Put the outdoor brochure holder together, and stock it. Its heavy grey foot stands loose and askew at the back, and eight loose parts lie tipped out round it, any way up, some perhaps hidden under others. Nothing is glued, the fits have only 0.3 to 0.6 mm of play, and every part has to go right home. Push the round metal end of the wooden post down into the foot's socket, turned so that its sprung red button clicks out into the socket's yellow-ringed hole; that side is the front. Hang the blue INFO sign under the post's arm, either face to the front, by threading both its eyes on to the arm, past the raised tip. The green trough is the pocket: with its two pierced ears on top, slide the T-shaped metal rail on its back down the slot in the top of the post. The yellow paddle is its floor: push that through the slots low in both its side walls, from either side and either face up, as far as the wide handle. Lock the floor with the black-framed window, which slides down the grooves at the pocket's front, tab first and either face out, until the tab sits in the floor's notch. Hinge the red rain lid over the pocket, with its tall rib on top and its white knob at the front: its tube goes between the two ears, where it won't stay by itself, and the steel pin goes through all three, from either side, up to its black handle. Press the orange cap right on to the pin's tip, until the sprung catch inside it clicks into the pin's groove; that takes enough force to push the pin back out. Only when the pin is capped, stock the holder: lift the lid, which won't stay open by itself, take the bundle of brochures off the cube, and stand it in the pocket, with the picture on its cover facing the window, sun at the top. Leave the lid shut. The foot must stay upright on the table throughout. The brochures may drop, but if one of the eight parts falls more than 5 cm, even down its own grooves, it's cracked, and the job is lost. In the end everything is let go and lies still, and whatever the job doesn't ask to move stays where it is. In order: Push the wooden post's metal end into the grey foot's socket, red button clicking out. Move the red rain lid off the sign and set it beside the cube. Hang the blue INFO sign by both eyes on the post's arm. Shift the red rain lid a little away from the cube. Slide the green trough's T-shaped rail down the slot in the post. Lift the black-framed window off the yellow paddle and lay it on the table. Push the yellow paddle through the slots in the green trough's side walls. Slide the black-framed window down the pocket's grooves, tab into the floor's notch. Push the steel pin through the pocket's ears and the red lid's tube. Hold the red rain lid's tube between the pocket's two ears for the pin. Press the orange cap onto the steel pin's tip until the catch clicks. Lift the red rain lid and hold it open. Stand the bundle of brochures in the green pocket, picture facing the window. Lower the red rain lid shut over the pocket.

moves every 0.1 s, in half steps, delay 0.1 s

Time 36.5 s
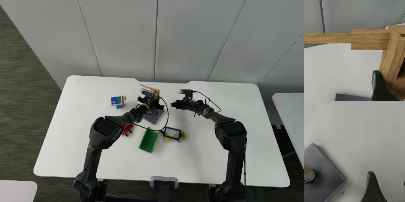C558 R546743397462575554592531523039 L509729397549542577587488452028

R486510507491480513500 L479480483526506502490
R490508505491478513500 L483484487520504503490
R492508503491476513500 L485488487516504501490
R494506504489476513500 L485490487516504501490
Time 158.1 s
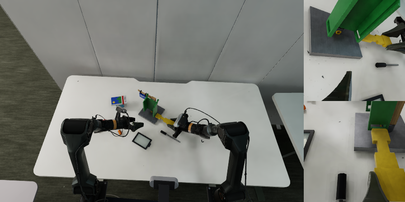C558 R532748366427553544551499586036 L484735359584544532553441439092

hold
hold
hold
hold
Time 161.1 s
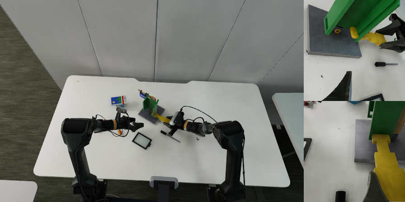C558 R526748369427551545551498586036 L484735359585543530552441439092

R487498511500502502490
R485498511
R489498509
R491498509
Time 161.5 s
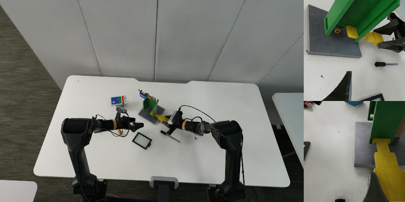C558 R524748371427551545551498586036 L484735359585543530552441439092

R489498509
R487498511
R491498509
R493500508502502500490
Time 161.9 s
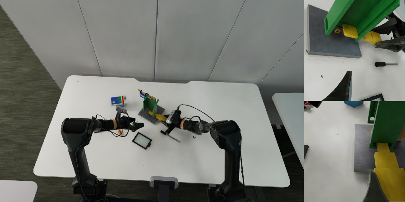C558 R522748372427551545551498586036 L484735359585543530552441439092

R490500507
R489500509
R492500506
R492500506
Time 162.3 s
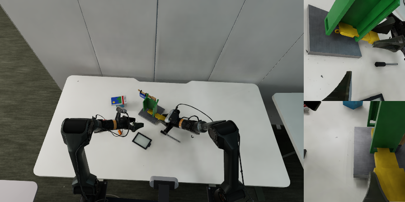C558 R520748373427550546552498585036 L484735359585543530552441439092

R490500507500502502490
R487500509
R490500507
R492498506
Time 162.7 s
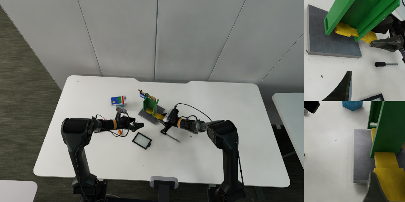C558 R518749374427550547553498585036 L484735359585543530552441439092

R491498509
R487498511
R491500509
R494498506
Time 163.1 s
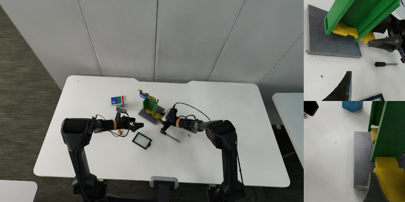C558 R516749375427550547553498585036 L484735359585543530552441439092

R494498506
R494498506
R492498506
R491498509
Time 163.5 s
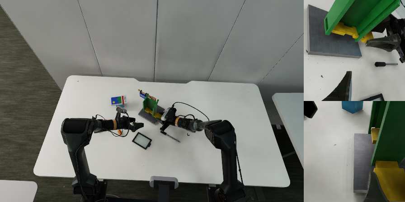C558 R515749377427550547553498585036 L484735359585543530552441439092

R489500511
R491498509
R492498506
R492498506
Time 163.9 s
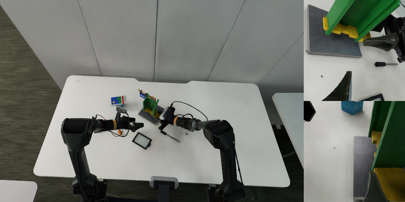C558 R513749378427550547553498585036 L484735359585543530552441439092

R496498506
R496500504
R498500504
hold
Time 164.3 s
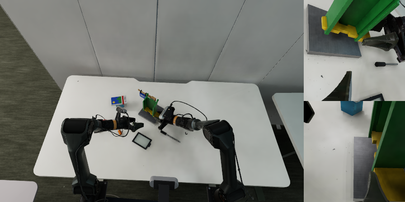C558 R512749378427550547553498585036 L484735359585543531552441439092

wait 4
R500498502 L495504516500492504500
R502500502 L490510533501486508500
R502500502502500500516 L476514558501472514500
R502500502502500500516 L467516576499462518500
R502500502502500500512 L474512560499470516500
L470510560499468516500
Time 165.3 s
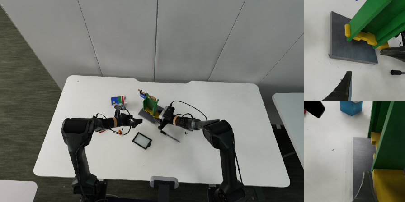C558 R512748379427550547554498584050 L480738367576549542564445447092

L464506566497464516500
L456504571495456518500
L450502571493452516500
R513492491 L448500561491452515500
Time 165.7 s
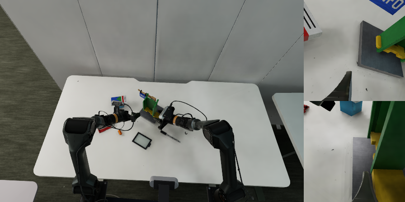C558 R512748379427550547553498585050 L475741376564556552577450459092

R525486484 L449498555489452513500
R538476472 L453498541487452511500
R550464469 L454500531485452511500
R537468478 L457504517481454509500
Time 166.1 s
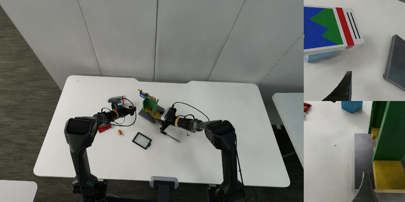C558 R516747376427550547554499584050 L466743385541566563589456488092

R517480489 L460506509478456507500
R506488494 L466508496474458506500
R502492494 L471508488472460504500
R502492496 L479508477470460500500
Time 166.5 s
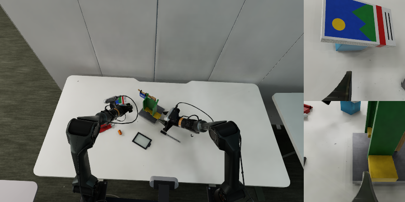C558 R519745374427550548554499584050 L460746385524575562591461512092

R502490496 L482510471470460498500
R502492498 L490510465468462496500
R502496498 L495508458468464496500
L505506450465468492500
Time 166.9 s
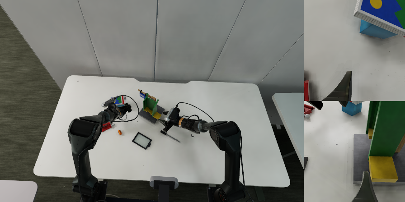C558 R519744374427549547553498585050 L456749381510585552586466539092

L513504445463468492500
L520502441463470490500
L528498436461472488500
L536494432461472486500
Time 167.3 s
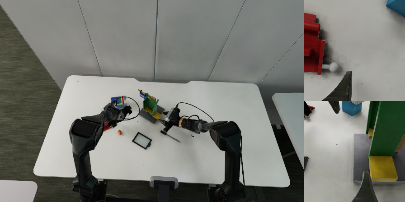C558 R519744373427549547553498585050 L458752371505594533574475562092

L544492429459474485500
L551486427459476483500
L553482426459480481500
L541482445471486486500
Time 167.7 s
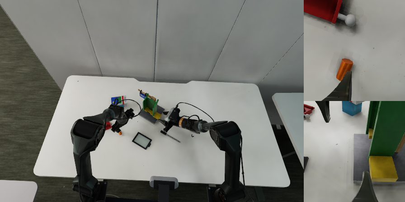C558 R519744373427549547553498585050 L464751360509599512562485577092

L539480453475490488500
L537478458477492489500
L537476458479492487500
L536478462481492489500
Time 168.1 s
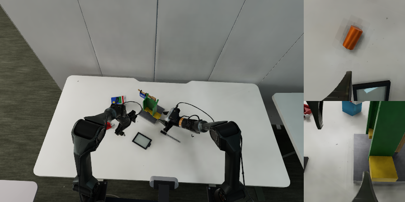C558 R519744373427549547553498585050 L470750353515599499556492582092

L526482472488496493500
L523482477488498493500
L521482479490498495500
L521482479490498495500
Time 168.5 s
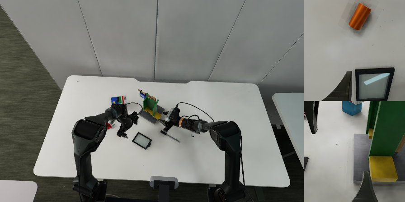C558 R519744373427549547553498585050 L473748350519598493553496584092

L519482479490498495500
L519482479490498493500
L517484481492498495500
L515484483494500494500
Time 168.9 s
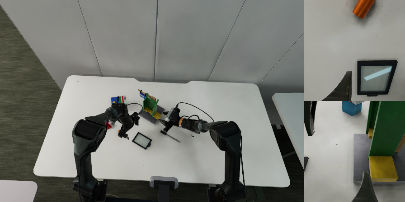C558 R519744373427549547553498585050 L475747347521597489552498586092

L513484487496500496500
L511486489
L511486489
L509486491
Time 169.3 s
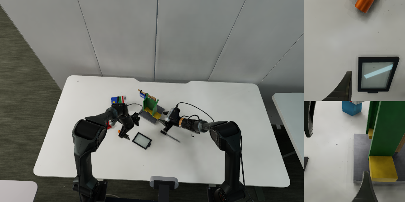C558 R519744373427549547553498585050 L476747347522597488551499586092

L509486491
L507486492
L507486492
L506490494
L504494496
L502496498
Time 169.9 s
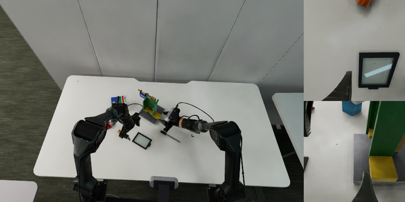C558 R519744373427549547553498585050 L477745346523597487552499586092

hold
hold
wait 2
L508530497
L516558495
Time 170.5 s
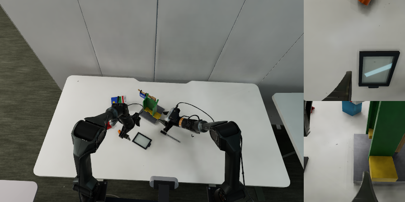C558 R519744373427549547553498585050 L477745345523596487552499586092

L514560495
L509564491
L507564490
L505560488
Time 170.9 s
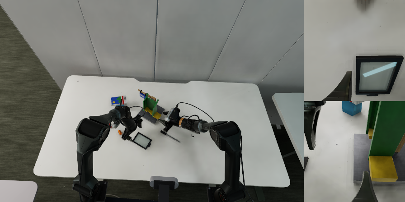C558 R519744373427549547553498585050 L480752345524596488551498586092

L503552490
L499536492
L498524494
L496518492
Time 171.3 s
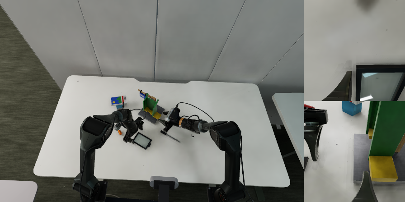C558 R519744373427549547553498585050 L481758345524596488550498586092

L495516490
L495516490498502502460
L493516490496502502460
L496512494498500502460
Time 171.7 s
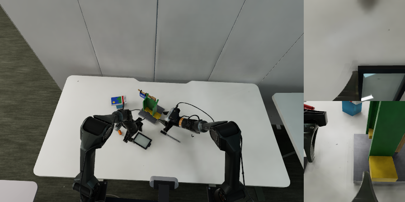C558 R519744373427549547553498585050 L481758344524596487551499586068

L496512500500500502460
L496512502502500502460
L496512502502500502471
L496512504502500502489
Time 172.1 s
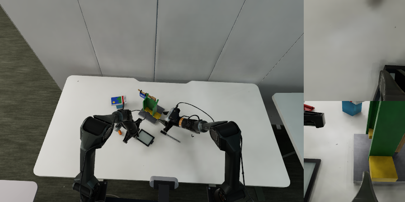C558 R519744373427549547553498585050 L481758343523596485551501586005

L496512502
L496512502
L496512502
L496480500
L496448500
L496452500
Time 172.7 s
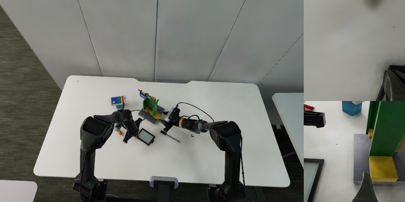C558 R519744373427549547553498585050 L481757343523596486551500586000

L496464500
L498480500
L500484502
L500486502
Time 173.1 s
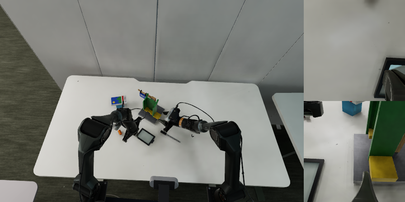C558 R519744373427549547553498585050 L481754343523596486551500586000

L500486502
L500488502
L500492502
L500496502
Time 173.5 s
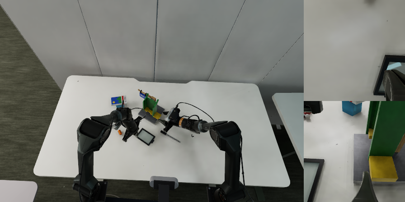C558 R519744373427549547553498585050 L481752343523596486551500586000

hold
hold
L500500500500500498540
L500500500500500498540
L500500500500500500540
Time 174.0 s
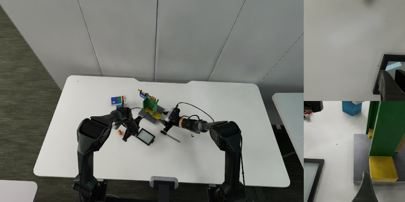C558 R519744373427549547553498585050 L481752343523596487551500586021

L498500500500500500540
L500500500500500500540
L498500500500500500531
L498500500500500500514
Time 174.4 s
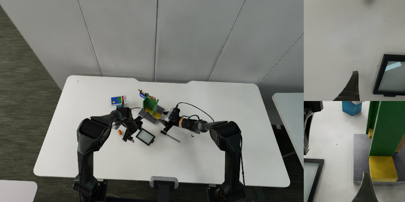C558 R519744373427549547553498585050 L481752343523596487551500586077

hold
hold
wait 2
L492472503
L484442507
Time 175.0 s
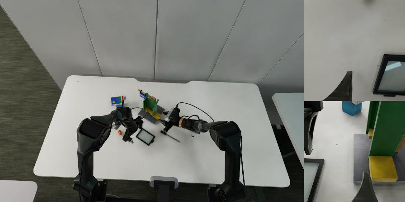C558 R519744373427549547553498585050 L481751343523596487551500586091

L486450507
L490474507
L496494502
hold
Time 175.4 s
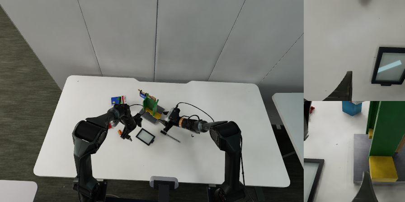C558 R519744373427549547553498585050 L479745344523596487552499585091

hold
hold
L505500516500500500500
L510500525500504500500
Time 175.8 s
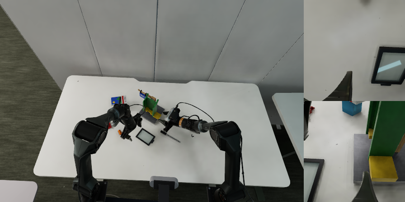C558 R519744373427549547553498585050 L479745344523596486552500585091

L512502527500506500500
L509508519498506500500
L509510513498506500500
L509510511498506500500
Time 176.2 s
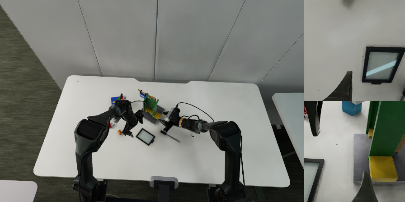C558 R519744373427549547553498585050 L481743349524596488553498585091

L507510512498506502500
L504510508498506502500
L504510508498506502500
L504510506498506500500
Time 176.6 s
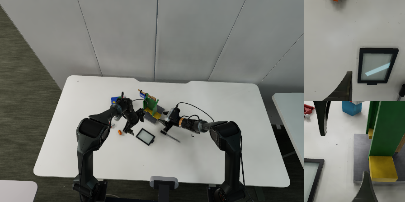C558 R519744373427549547553498585050 L482743352524596488554498584091

L504510504
L504510500
L502510496
L502510496
